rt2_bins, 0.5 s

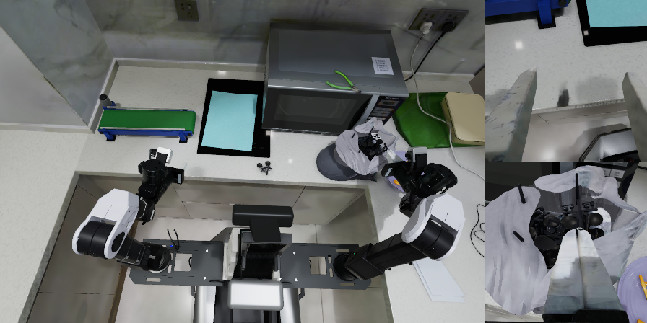R 340 -440 213, 95 15 -27, 15 -99 -2, 4. L 306 283 146, 85 -17 -51, -19 -98 0, 65. Camera -105 49 970, 46 0 -89, 3 -100 2

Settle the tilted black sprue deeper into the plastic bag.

0 128 128 127 128 128 128 255 128 128 128 128 128 128 91
